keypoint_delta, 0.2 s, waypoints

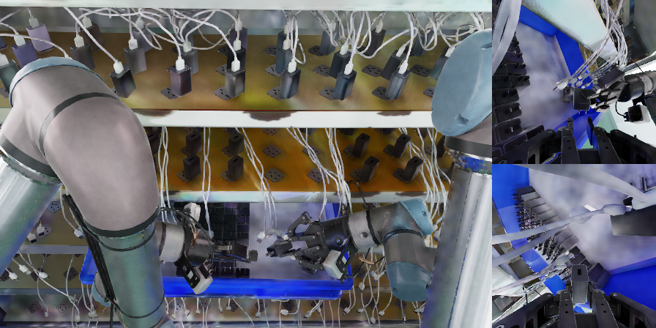R 92 756 489, -84 53 11, 35 68 -65, 24. L 13 745 458, 86 50 14, 51 -78 -37, 24. Camera 661, 1 70 71, 100 -1 0

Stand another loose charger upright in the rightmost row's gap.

R497482484506514482489481515 L514482491503496500498503503
